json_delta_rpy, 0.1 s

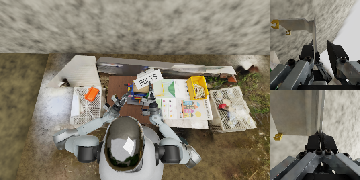R 435 -123 439, 78 20 59, -61 4 79, 3. L 383 10 395, 58 -60 56, -66 5 75, 21. Camera 63 -34 1337, 33 1 -94, 3 -100 0

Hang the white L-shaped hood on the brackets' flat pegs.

{"right": {"position": {"x": -1.2, "y": 4.1, "z": 3.3}, "rotation": {"roll": -1.8, "pitch": -0.5, "yaw": -0.7}, "grip": 0.00}, "left": {"position": {"x": 1.0, "y": 0.7, "z": 2.5}, "rotation": {"roll": -1.2, "pitch": 0.8, "yaw": 0.7}}}
